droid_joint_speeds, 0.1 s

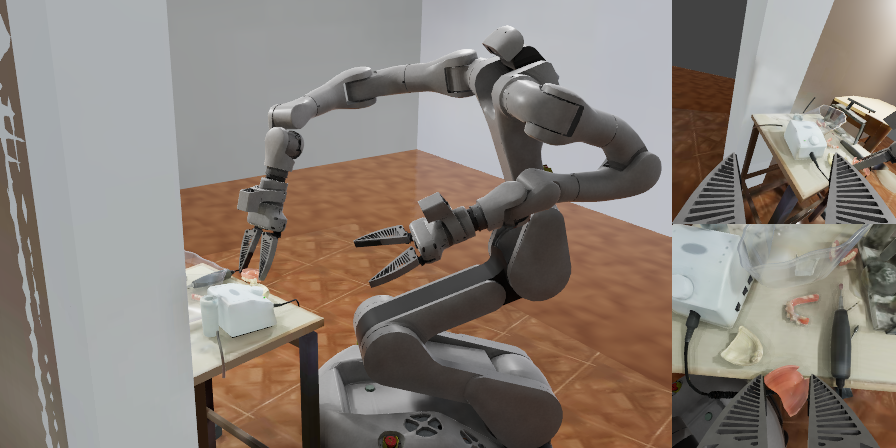R joints 10 -33 -90 -81 91 -60 -9, 606 -36 39, 26 27 -93, 70 -71 0, 58. L joints 140 -18 -9 -167 -16 31 -12, 358 261 179, 93 1 -36, 13 -94 31, 119. Camera 569 1789 829, -9 -93 -34, -100 10 0

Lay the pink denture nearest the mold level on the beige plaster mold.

[0.16, -0.04, 0.10, -0.08, 0.21, -0.20, -0.10, 0.55, 0.00, 0.00, 0.00, 0.00, 0.00, 0.00, 0.00, 0.01]
